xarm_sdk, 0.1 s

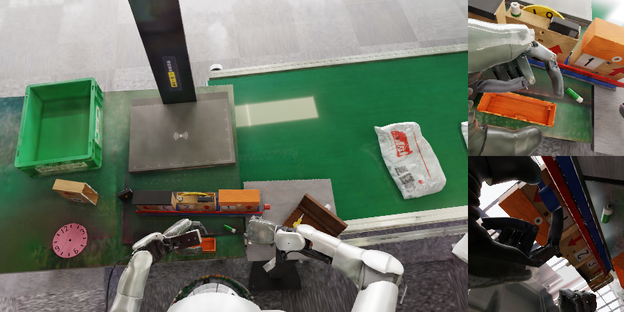R 362 -115 80, 65 10 -75, -14 99 1, 26, tips 23 114 117, 23 147 121, 2 108 56, -15 114 66, -36 110 60. L 315 77 147, -32 -73 -60, -93 35 7, 36, tips 21 -111 124, 23 -157 127, 2 -109 60, -15 -115 69, -37 -114 64. Camera 73 -34 1300, 43 -1 -90, -3 -100 -1
right.set_servo_cartesian([362.3, -114.5, 80.3, 179.4, 41.1, -172.2])
right.set_gripper_position(247)
right.move_thumb(23.1, 113.7, 116.8)
right.move_index(23.3, 146.6, 121.1)
right.move_middle(1.8, 107.6, 56.2)
right.move_ring(-14.9, 114.3, 65.7)
right.move_little(-36.0, 109.9, 60.4)
left.set_servo_cartesian([315.0, 77.1, 146.5, 173.6, -52.6, -105.3])
left.set_gripper_position(329)
left.move_thumb(20.9, -111.1, 124.1)
left.move_index(22.6, -156.7, 126.9)
left.move_middle(1.7, -109.1, 60.2)
left.move_ring(-14.8, -114.9, 68.7)
left.move_little(-36.9, -114.3, 64.4)

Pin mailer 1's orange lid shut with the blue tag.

right.set_servo_cartesian([377.0, -73.5, 103.0, 180.8, 44.9, -156.8])
right.set_gripper_position(0)
right.move_thumb(23.1, 113.6, 116.9)
right.move_index(23.3, 146.5, 121.1)
left.set_servo_cartesian([315.0, 77.0, 146.4, 173.6, -52.5, -105.3])
left.set_gripper_position(343)
left.move_index(22.6, -156.6, 126.8)
